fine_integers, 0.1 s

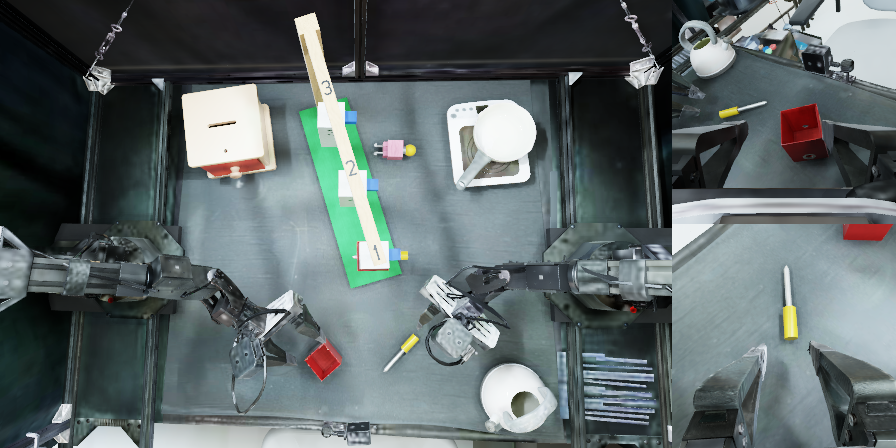R -115 -138 55, -54 47 -70, 68 74 -2, 35. L -140 92 112, -57 -68 -46, -61 73 -31, 65. Camera 3 2 851, 11 5 -99, 1 -100 -5
-11488,-13753,5497,-8734,-22040,-3356,3514,-14019,9159,11246,5450,-20730,7502,6455

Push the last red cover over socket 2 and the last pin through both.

-11486,-13766,5507,-8740,-22038,-3353,3432,-13341,9811,9837,6594,-19913,6091,6479
